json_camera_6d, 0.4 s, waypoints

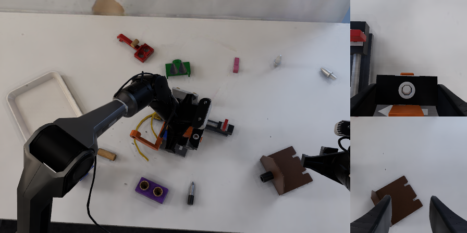R 326 77 648, 13 -21 97, 99 14 -10, 38. L 49 51 862, 47 52 72, -35 85 -39, 60. Camera 873, -2 -43 -90
{"right": {"position": [0.326, 0.077, 0.648], "rotation": [0.111, -0.968, -0.225, 0.985, 0.137, -0.102], "gripper": 0.038}, "left": {"position": [0.049, 0.051, 0.862], "rotation": [0.814, 0.065, -0.578, -0.347, 0.852, -0.392], "gripper": 0.060}}

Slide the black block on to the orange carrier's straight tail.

{"right": {"position": [0.326, 0.077, 0.648], "rotation": [0.112, -0.968, -0.225, 0.985, 0.138, -0.102], "gripper": 0.038}, "left": {"position": [0.047, 0.052, 0.863], "rotation": [0.816, 0.055, -0.575, -0.336, 0.855, -0.395], "gripper": 0.074}}
